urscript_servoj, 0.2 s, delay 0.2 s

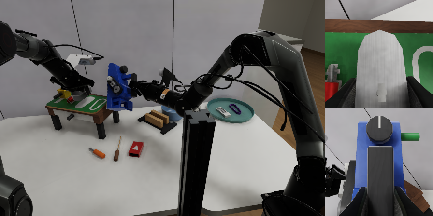R joints 37 122 -61 -8 -60 38, 437 52 216, 72 69 4, 57 -57 -59, 20. L joints 2 115 -86 -21 38 37, 504 254 178, 52 -23 -82, -40 -92 1, 41. Camera -224 70 498, 85 -16 -50, -18 -98 0
servoj([0.6451, 2.1358, -1.0705, -0.1391, -1.0509, 0.6716]) # right
rq_move(204) # right
servoj([0.0280, 1.9984, -1.5025, -0.3641, 0.6573, 0.6374]) # left
rq_move(151) # left

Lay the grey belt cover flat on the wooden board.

rq_move(255) # right
servoj([0.0344, 2.0537, -1.5252, -0.3683, 0.6682, 0.6933]) # left
rq_move(255) # left
